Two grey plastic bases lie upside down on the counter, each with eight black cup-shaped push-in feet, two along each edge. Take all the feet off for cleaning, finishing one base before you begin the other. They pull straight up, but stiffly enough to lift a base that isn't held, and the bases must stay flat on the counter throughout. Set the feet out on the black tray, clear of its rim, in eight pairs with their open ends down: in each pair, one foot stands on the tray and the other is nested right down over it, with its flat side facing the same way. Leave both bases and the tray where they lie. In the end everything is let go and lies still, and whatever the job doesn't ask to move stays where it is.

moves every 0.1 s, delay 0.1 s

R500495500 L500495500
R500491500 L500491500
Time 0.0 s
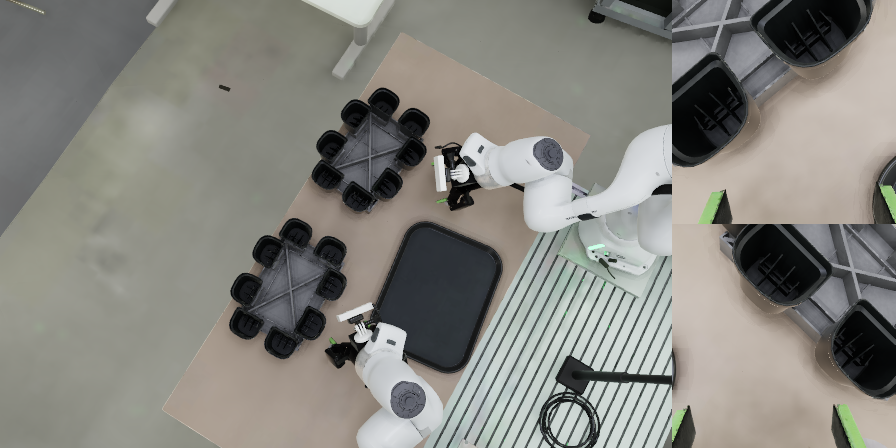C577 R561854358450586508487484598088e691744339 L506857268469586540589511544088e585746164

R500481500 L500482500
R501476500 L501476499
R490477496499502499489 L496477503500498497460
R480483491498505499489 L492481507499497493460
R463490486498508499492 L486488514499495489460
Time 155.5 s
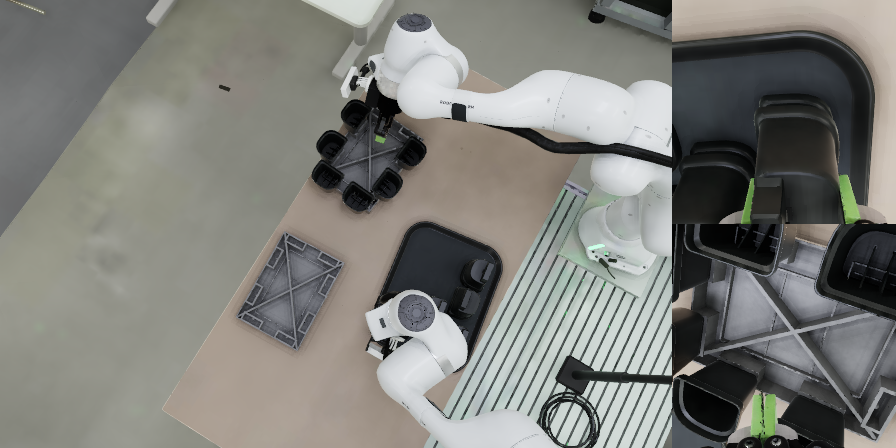C577 R526846384488593464534538586000e640761353 L539861279503600507409500541046e590747178

L500502502e493500501
hold
hold
hold
hold
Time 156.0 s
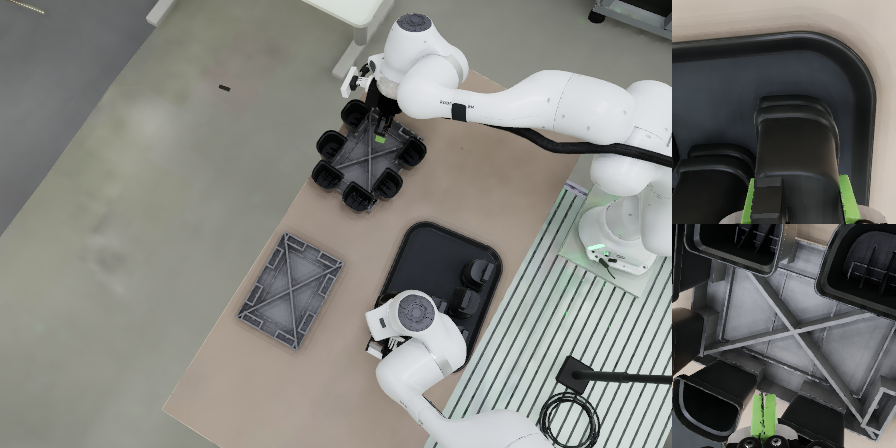C577 R526846384488593464534538586000e640761353 L539862279503600507409500541046e589747178

R500506500 L500501501499500499514
R500512500 L500501501499500499512
R500524500 L500497500500501499512
R500530500 L500493500500500500505
R500535500 L501481499
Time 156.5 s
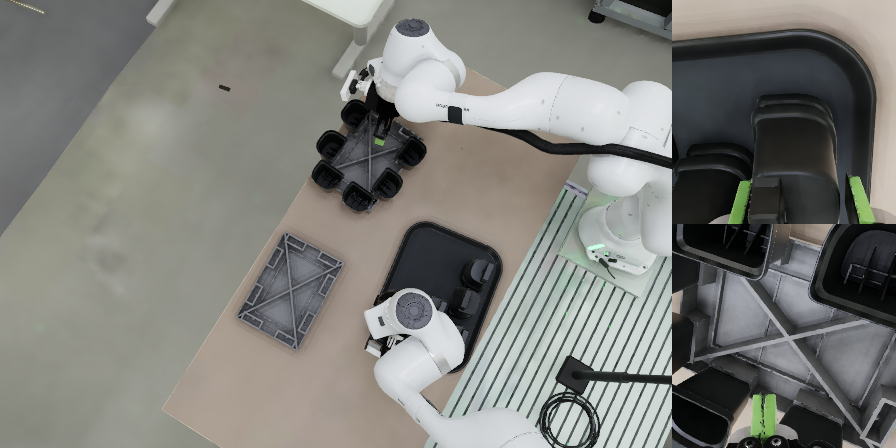C577 R526852384488593464534538586000e638762353 L539862279504600507409501541058e588747179

R500536500 L501473499
R500532500 L501464499
R500528500 L502461498
R500518500 L500465511503503497519
R500513500 L497471523505505494519
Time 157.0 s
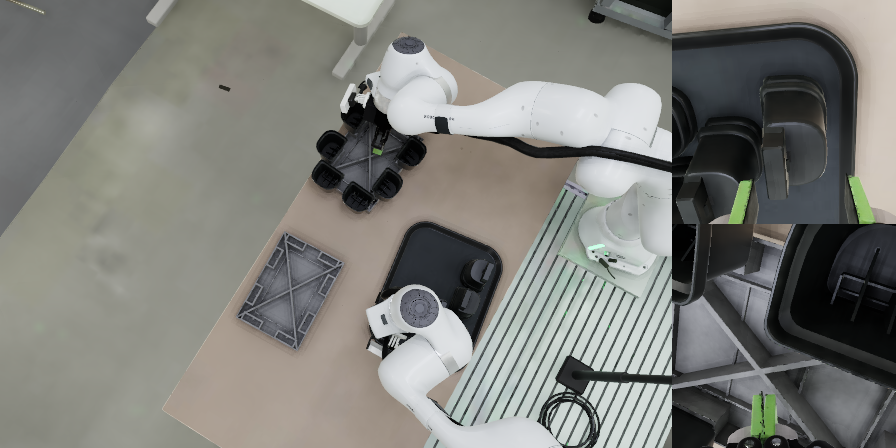C577 R526869384488593464534538586000e634766354 L539847280503600507409500542059e592747176

R500508500 L493481538507506491516
R501507500 L492486546507507491506
R502507500 L492489556508507492500
R502508500 L493493560508507493500
R503511501 L492499566506506495500
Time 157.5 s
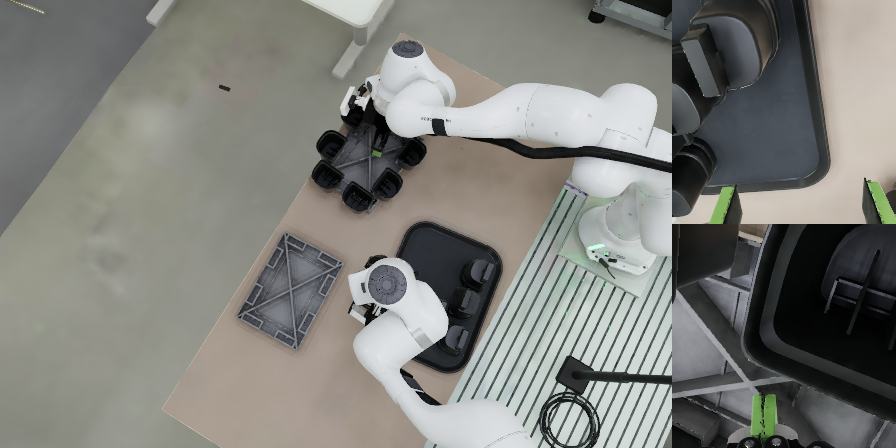C577 R526872384488592464534538586000e633767354 L535839302518597519415505552077e576749184

R504514501 L492502569505505497500
R504514501 L493505571503504500500
R504514501 L493507569502503501500
R504514501 L494511564499502503500
R504514501 L494513561498501504500
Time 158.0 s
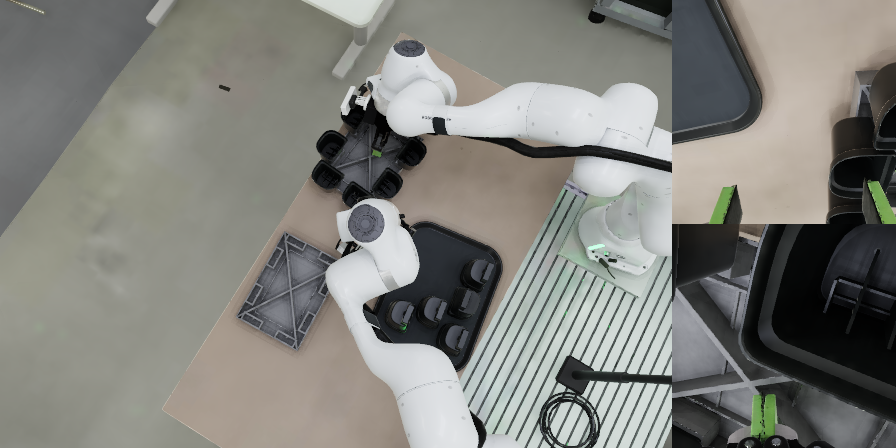C577 R526872384487592463534539586000e633766354 L532842337522594526419503559077e552765205

R504514501 L496516550497500505500
R504514501 L498517542497500504500
R504514501 L499521523
R504514501 L501523512
R504514501 L502523503
